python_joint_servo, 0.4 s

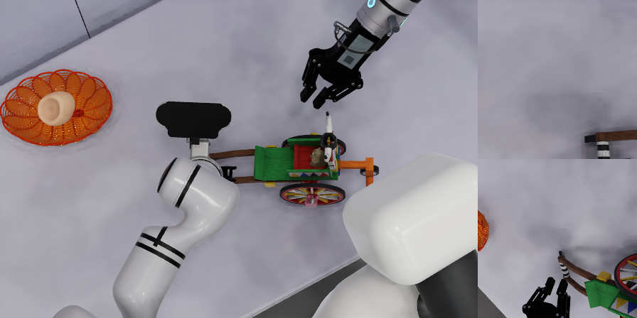R joints 42 85 -104 -59 -77 -87 -129, 339 -107 188, -11 70 -71, -67 -58 -47, 17. L joints -39 -105 127 92 146 74 -206, 363 63 59, 31 -21 -93, -57 -82 0, 22. Camera 14 224 1205, 28 -17 -94, -53 -85 0
right.servo_j([0.725, 1.488, -1.808, -1.031, -1.347, -1.518, -2.253])
right.gripper.move(0.017)
left.servo_j([-0.680, -1.831, 2.209, 1.608, 2.550, 1.288, -3.596])
left.gripper.move(0.022)

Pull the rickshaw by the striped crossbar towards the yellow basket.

right.servo_j([0.725, 1.488, -1.807, -1.031, -1.347, -1.517, -2.253])
left.servo_j([-0.685, -1.879, 2.232, 1.479, 2.573, 1.192, -3.560])
left.gripper.move(0.021)
